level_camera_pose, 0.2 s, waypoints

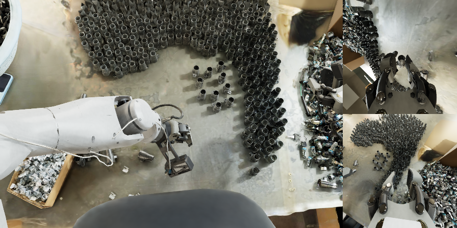R 363 690 315, -40 50 77, 89 0 45, 32. L 38 859 205, 56 83 3, -80 55 -23, 18. Camera 935, 0 95 31, 100 0 0
R591673329460550577589500545032 L509715301556583503420555477018

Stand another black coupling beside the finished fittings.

R591673329460550577589500545031 L513715303562578504428559462000
